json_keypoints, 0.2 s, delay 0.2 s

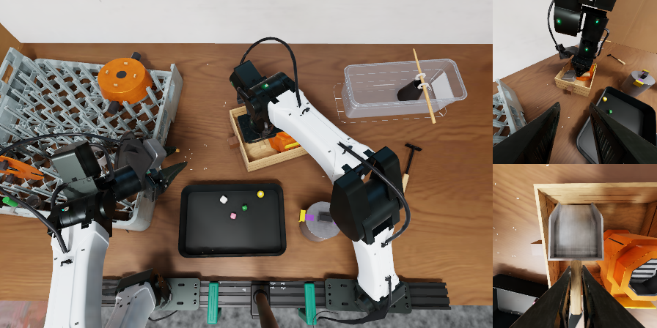R 393 10 89, 14 7 -99, 32 -95 -2, 14. L 279 187 208, 57 -73 -38, -79 -62 1, 39. Camera 64 35 789, 33 1 -94, 1 -100 0
{"right": {"points": [376.6, 1.9, 207.1, 387.7, 26.5, 88.9, 398.5, -5.8, 88.1]}, "left": {"points": [210.9, 274.3, 253.0, 256.3, 168.5, 208.1, 302.5, 205.0, 207.5]}}

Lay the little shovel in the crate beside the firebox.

{"right": {"points": [364.0, -0.6, 175.5, 389.1, 17.7, 59.1, 395.6, -1.2, 59.3]}, "left": {"points": [210.9, 274.3, 253.1, 255.9, 168.2, 208.3, 303.1, 205.4, 207.8]}}
